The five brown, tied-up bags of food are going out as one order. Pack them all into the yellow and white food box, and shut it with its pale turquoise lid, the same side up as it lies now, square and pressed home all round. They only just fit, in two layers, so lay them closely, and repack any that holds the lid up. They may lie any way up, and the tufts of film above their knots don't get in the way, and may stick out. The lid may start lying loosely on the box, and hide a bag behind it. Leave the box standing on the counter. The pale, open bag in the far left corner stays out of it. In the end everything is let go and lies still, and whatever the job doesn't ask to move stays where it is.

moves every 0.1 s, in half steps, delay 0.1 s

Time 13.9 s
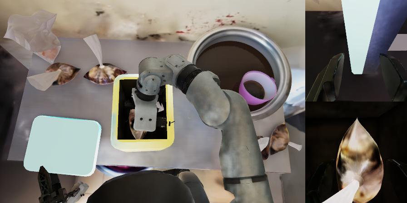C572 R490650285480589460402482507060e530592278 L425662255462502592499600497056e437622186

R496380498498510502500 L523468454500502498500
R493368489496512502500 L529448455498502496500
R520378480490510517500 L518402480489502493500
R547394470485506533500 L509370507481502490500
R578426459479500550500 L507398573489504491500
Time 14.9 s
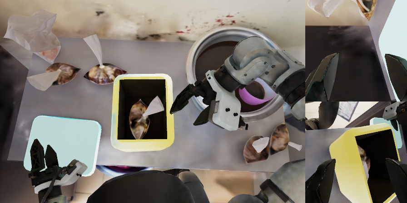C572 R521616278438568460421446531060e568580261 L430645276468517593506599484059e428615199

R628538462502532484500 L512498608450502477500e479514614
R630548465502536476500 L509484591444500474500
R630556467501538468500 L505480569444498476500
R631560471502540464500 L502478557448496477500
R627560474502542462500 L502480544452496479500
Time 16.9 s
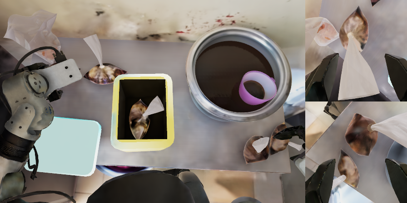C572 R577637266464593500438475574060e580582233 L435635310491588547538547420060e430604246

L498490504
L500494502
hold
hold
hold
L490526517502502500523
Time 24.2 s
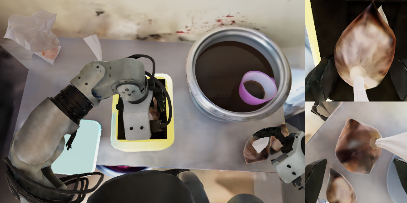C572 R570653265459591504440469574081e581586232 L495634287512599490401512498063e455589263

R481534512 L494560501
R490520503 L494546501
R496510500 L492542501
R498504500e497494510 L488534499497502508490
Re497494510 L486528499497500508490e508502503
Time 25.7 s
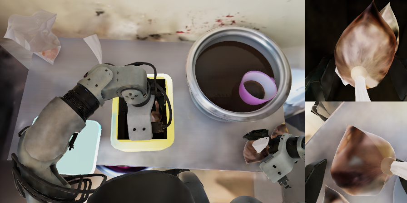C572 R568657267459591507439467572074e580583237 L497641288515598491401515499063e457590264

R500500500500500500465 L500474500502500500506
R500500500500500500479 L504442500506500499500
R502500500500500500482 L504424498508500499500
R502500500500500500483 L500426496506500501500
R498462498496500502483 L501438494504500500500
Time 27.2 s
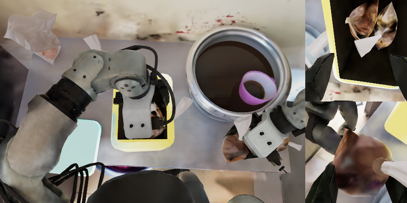C572 R542627265444575465445498584046e578579238 L496623288513599497401513499071e459576259

R482482502495502506490
R494490501
R496492502
R498492504
R498492504
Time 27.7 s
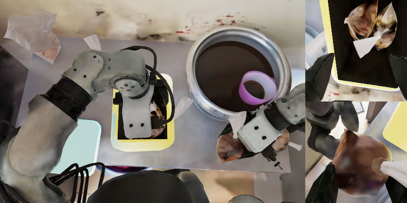C572 R540625265442573463446500584046e578579239 L496623288513599496401513499071e459576259

R498492504
R498496502
hold
hold
hold
L480486504500486498511
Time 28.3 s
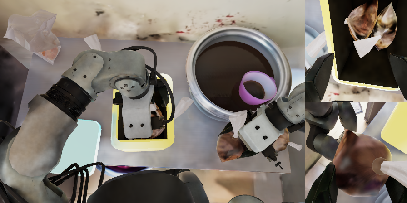C572 R540625266442573464446498584046e578579239 L496623288513599496401513499071e458576258

L461474510498474496511
L454476518497454492507
L458488520495442489500
R472492521495508506490 L460496522495434487500
R442482542491514511490 L463500525495432487500
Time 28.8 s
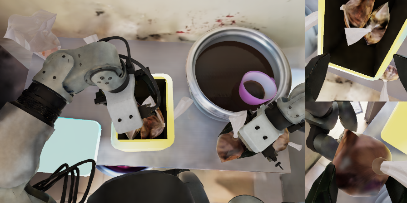C572 R538624266441572464446498584046e578580242 L487618291521598501408520467081e451574255

R411474566486524515490 L461506526495432487500
R400470579486530515490 L459510526495432485500
R395468584489536511490 L457516528496430483500
R395468586491538507490 L457520530496432483500
R395474584498542496490 L455526532496432483500
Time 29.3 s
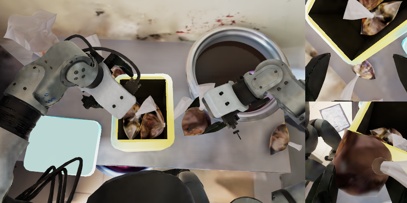C572 R516619281428563470463501593046e573583255 L478620298529595512440528425081e444573250

R393478586503546488490 L453528532496432481500
R410488574513546473490e437496564 L451536531496432480500e471526493
R427498563520546462490e428488559 L451538533496432480500e470530495
R459504546529540453490 L452536535498434480500
R479506532531534447490 L454532536500434480500
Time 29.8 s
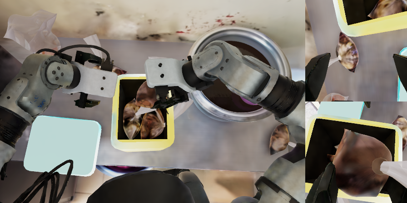C572 R496617293435576493488499599046e561582269 L468627304534591524485531406081e439577248

R496512522529528449490 L454534534500436480500
R501516514525526450490 L455534532500438482500
R507514515522524456490 L461530528500448484500
R505508515520520462490 L463524527499452486500
R504502517519518472490 L470516521501462488500
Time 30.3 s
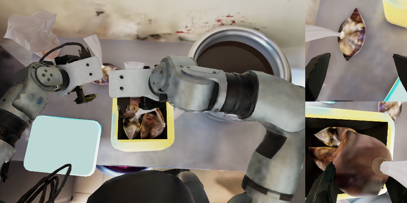C572 R492621295470594518500481598046e544576274 L458635311531586539535528410081e436582249

R504500517516514477490 L476512518501470490500e492520503
R505496515511510487490 L489506511501484494500
R501490512511506495490e491482491 L493500507502492498500
R503490512508504499490e499484492 L495494508
R499492510 L498496504
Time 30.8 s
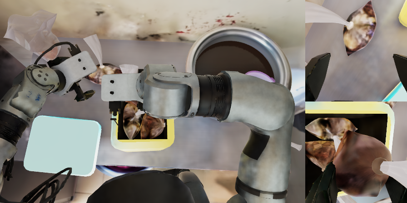C572 R493622295480595524503476597046e537574274 L455637313530585543548526416081e435584249

R501494512
R501492512
R501492510
R499494508
R500496504
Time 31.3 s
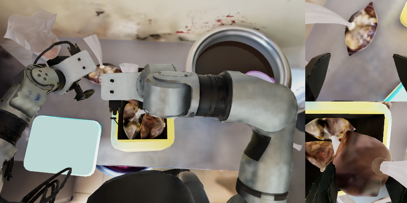C572 R493621296480595526503474597046e537573273 L455637313530585544547527416081e435584249

R500498502
hold
hold
hold
hold
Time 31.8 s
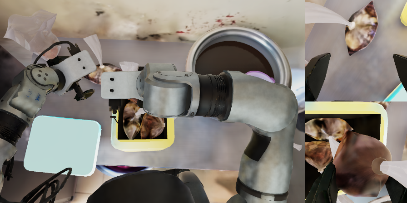C572 R493621297480594527504473596046e537573273 L455637313530585544547527416081e436585250

hold
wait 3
R497522506 L513524515
R495546512 L525548531500502500500
R493566507 L534564542
R496568504500502502490 L530560547504502498500
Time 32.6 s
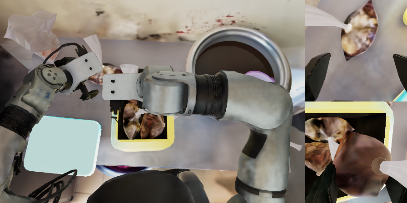C572 R493628298481595526504474596046e537577275 L459645316529586542546526415081e439590254

R496564500e499528510 L524556545
R494560499e499522508 L520552544
R496556500 L513538535
R500554498 L507528529
R500540498 L500510518
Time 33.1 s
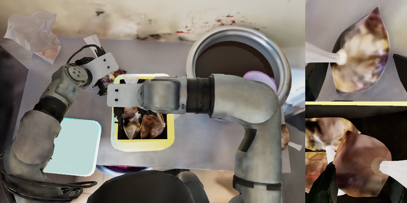C572 R492641298481594527505474596046e537583277 L464658324531585543546526415081e447600261

R498530498 L499500510
R498516500 L498496504
R498508500
R500506498
R500506496
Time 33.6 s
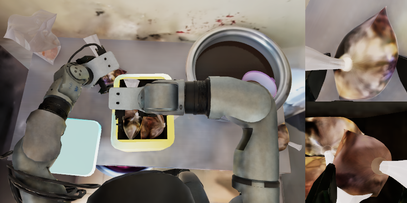C572 R492644298480594527505473596046e537586278 L464658325531585543546527416081e449602262

R500506496
R500506496
R500506496
R500504496
R500504496
R500502496
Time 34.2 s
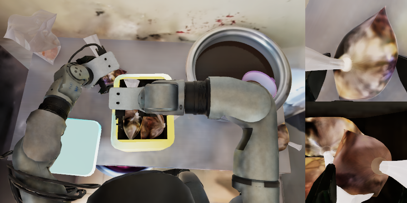C572 R492644298480594528505473596046e537586278 L464658325530585543546527415081e449602262

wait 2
R500500500500500500514
R500500500500500500509
R500460502500500500505
R500418502
R512382501504496500500
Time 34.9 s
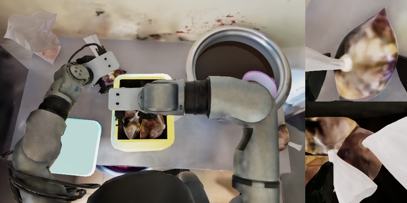C572 R492639298480594526503474596055e539583276 L464658325530585543546527415081e449602262

R526372499502494500500
R574402487502476498500
R611440477500462498500
R636468469500450496500
R628474462503440494500
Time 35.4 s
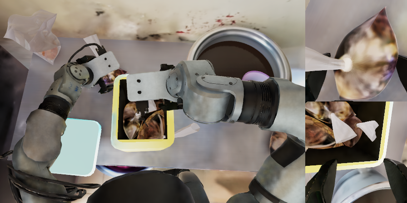C572 R510618295474594522489475596055e556572264 L464658325530585543546527415081e449602262

R628480462505438490500
R632482463503440488500
R634494463503444486500
R638506465501448486500
R638522465502454484500
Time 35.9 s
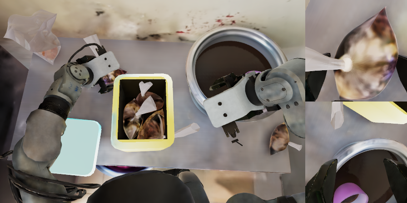C572 R540614286470595511453475584055e577579243 L464658325530585543546527415081e449602262

R638530465502458482500
R636544465500464480500e502496460
R630546469504468480500
R617546475510472483500
R613558471504480484500
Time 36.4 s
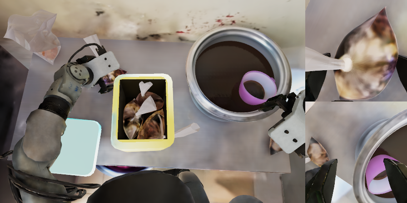C572 R569623279482598506430483569055e580581234 L464658325530585543546527415081e449602262

R600562468498486484500
R590558469496490483500e499498514
R569550473497494488500e499496512
R557542475497496490500
R531522487
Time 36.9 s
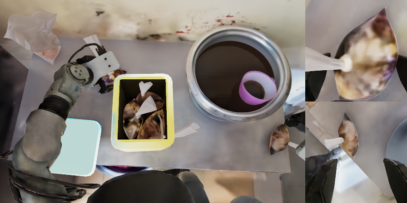C572 R586634275492599506423490562055e580582235 L464658325530585543546527415081e449602262

R517512488
R507506491
R503504494
R503504494
R501504494
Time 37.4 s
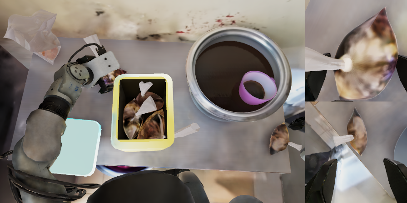C572 R588636273493600506422491562055e580582235 L464658325530585543546527415081e449602262

R500502496
hold
hold
hold
hold
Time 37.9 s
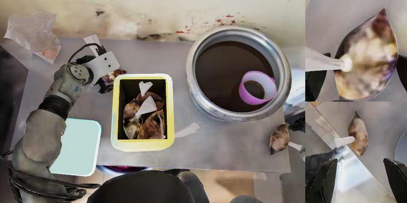C572 R588636273493600505422492562055e580582235 L464658325530585543546527415081e449602262

hold
R498528502500492500500 L500502500500500500460
R496556504500486500500 L500502500500500500460
R500578500496484496500 L500502502500500500471
R503586494494488495500 L500504502500500500475
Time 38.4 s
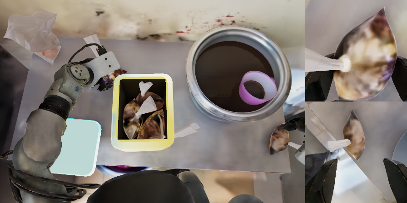C572 R587643274491599505419490558055e580583237 L464658325530585543546527415063e449601262

R502578496496494496500 L500502502500500500476
R502570498 L498502500500500500476
R502554500 L496460496
R502542500 L495418491
R502524500 L507378489503514494490
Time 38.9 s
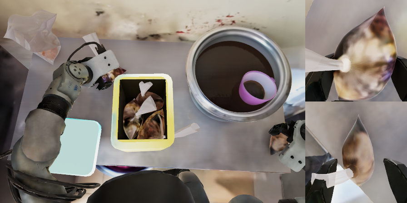C572 R586657274492600504418491556055e579583242 L463651325530585545546528416063e448598261

R502510498 L524370484503524488490
L538366482504538484490
L546362480508546483490
L557388455505556490490e492470483
L563412428500562500490e486470479
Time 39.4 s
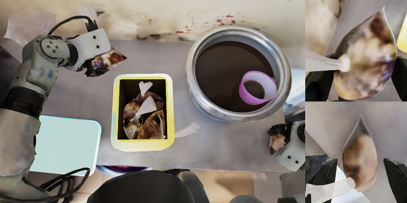C572 R586658274493600504418492556055e579583243 L469625321547580537528527408063e445585257

L576450399495568512490
L583472388494570520490
L578498381492564523490
L574512383489560525490
L561520395489548525490
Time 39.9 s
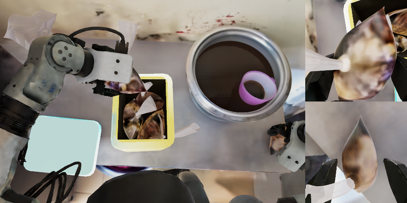C572 R586658274493600504417492556055e579583243 L486616297548587507474522406063e443578252

L549520408490542523490
L539518427492532517490e508498505
L530514441495526514490e507502507
L519504468499514506490
L512500485500508502490
